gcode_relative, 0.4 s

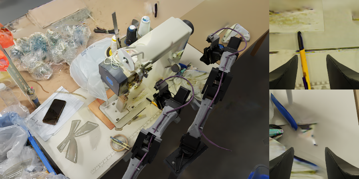R 312 -669 141, 86 0 -51, -1 -100 -1, 44. L 304 -307 79, 90 -5 -43, -1 -99 11, 40. Camera -175 246 1255, 42 -35 -84, -63 -77 0

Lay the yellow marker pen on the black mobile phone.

T1 G91 G1 X0.0 Y0.0 Z0.0 A0.1 B0.1 C0.0 S44.6
T2 G91 G1 X-0.1 Y0.1 Z-1.1 A0.2 B0.0 C0.2 S40.0
